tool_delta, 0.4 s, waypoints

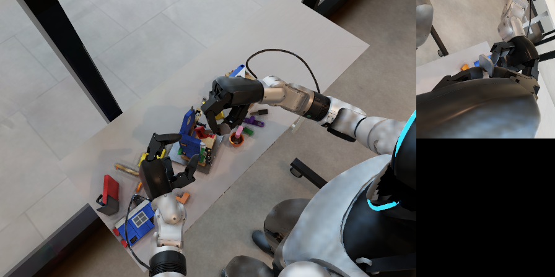R 16 502 244, -40 55 -73, -73 -67 -11, 7, tips -19 83 125, -18 95 121, -51 43 53. L -47 523 215, 68 9 72, -64 -40 66, 44, tips 21 52 128, 18 99 126, 47 33 51. Camera 719, 0 91 41, 100 0 0

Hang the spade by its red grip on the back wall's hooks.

R541501499476524492493t500500500i500500500 L494501473500499501505t500501500i500499500
